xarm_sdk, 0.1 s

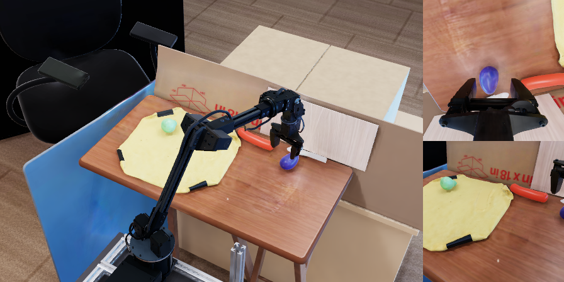R 395 -138 70, 1 0 -100, 26 97 0, 52. Camera -566 -474 987, 65 37 -67, 50 -87 0
arm.set_servo_cartesian([394.5, -138.2, 69.6, 179.8, 0.6, 165.1])
arm.set_gripper_position(850)

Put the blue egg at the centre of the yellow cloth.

arm.set_servo_cartesian([399.1, -144.1, 66.6, 180.1, 0.0, 165.5])
